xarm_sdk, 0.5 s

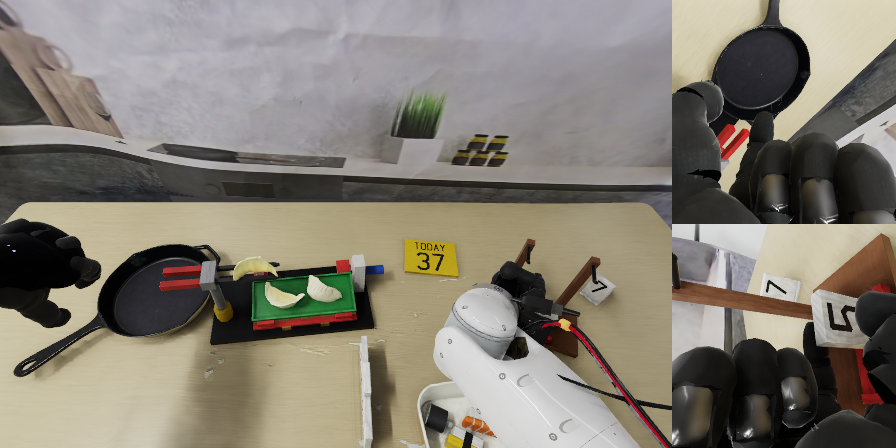R 477 -361 56, -30 -76 -57, -92 38 -2, 30, tips -41 -143 186, -24 -179 187, -26 -129 97, -21 -133 86, 2 -125 79. L 413 332 222, 0 8 -100, 100 0 0, 33, tips -39 128 201, -18 166 196, -20 121 110, -9 124 99, -1 121 84. Camera 163 -12 615, 70 1 -72, 0 -100 -1
right.set_servo_cartesian([476.6, -360.8, 56.1, -178.2, -55.0, -114.0])
right.set_gripper_position(270)
right.move_thumb(-41.5, -142.7, 186.5)
right.move_index(-24.2, -178.7, 186.5)
right.move_middle(-25.6, -129.2, 97.4)
right.move_ring(-20.9, -133.4, 86.3)
right.move_little(2.0, -124.8, 79.2)
left.set_servo_cartesian([412.8, 332.0, 222.3, -179.7, -4.8, 90.1])
left.set_gripper_position(291)
left.move_thumb(-38.7, 127.6, 201.1)
left.move_index(-18.1, 165.9, 196.4)
left.move_middle(-20.3, 121.2, 109.5)
left.move_ring(-8.7, 123.6, 98.9)
left.move_little(-0.5, 121.5, 84.1)

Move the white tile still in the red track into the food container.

right.set_servo_cartesian([473.0, -366.3, 53.3, -179.0, -55.3, -113.9])
right.set_gripper_position(0)
right.move_thumb(-28.7, -154.5, 181.4)
right.move_index(-15.1, -162.9, 178.1)
left.set_servo_cartesian([412.7, 331.9, 222.4, -179.7, -4.8, 90.1])
left.set_gripper_position(287)
left.move_thumb(-38.6, 127.1, 201.2)
left.move_index(-18.3, 166.3, 196.6)
